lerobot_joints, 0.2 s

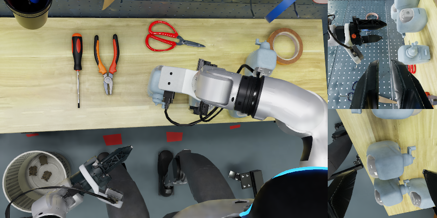R joints -102 -12 91 24 69 77 16, 266 -10 145, 8 -13 -99, 98 -18 10, 79. L joints 13 51 -17 15 91 -33 70, 131 147 143, 59 -80 0, 0 0 -100, 14. Camera 148 202 876, 10 -18 -98, 0 -98 18
{"right_j1.pos": -101.6, "right_j2.pos": -11.6, "right_j3.pos": 90.7, "right_j4.pos": 24.1, "right_j5.pos": 69.0, "right_j6.pos": 77.1, "right_j7.pos": 15.9, "right_grip.pos": 97, "left_j1.pos": 12.7, "left_j2.pos": 51.5, "left_j3.pos": -16.6, "left_j4.pos": 15.4, "left_j5.pos": 90.9, "left_j6.pos": -32.7, "left_j7.pos": 70.0, "left_grip.pos": 17}

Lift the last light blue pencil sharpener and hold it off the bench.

{"right_j1.pos": -105.4, "right_j2.pos": -11.8, "right_j3.pos": 97.0, "right_j4.pos": 18.2, "right_j5.pos": 62.6, "right_j6.pos": 70.3, "right_j7.pos": 21.9, "right_grip.pos": 98, "left_j1.pos": 12.7, "left_j2.pos": 51.5, "left_j3.pos": -16.6, "left_j4.pos": 15.4, "left_j5.pos": 90.9, "left_j6.pos": -32.7, "left_j7.pos": 70.0, "left_grip.pos": 19}
